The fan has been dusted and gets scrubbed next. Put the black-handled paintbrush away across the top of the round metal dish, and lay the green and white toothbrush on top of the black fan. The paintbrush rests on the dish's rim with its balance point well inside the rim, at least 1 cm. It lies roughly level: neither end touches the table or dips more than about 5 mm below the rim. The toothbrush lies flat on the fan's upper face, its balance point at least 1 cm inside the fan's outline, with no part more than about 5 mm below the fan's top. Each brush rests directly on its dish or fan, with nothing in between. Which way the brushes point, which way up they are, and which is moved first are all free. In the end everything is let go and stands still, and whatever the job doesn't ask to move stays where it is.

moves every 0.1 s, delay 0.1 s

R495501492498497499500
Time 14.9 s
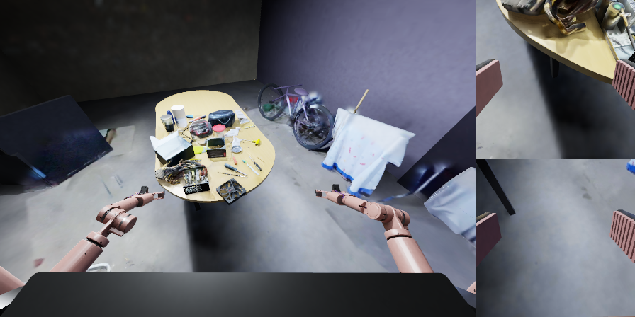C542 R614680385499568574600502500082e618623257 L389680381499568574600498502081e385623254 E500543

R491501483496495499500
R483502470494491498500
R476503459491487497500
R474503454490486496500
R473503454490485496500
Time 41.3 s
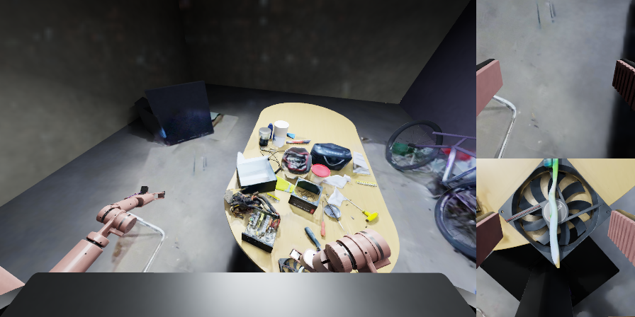C542 R563673292513598516575500434080e584615228 L389680381499568574600498502081e385623254 E500543

done
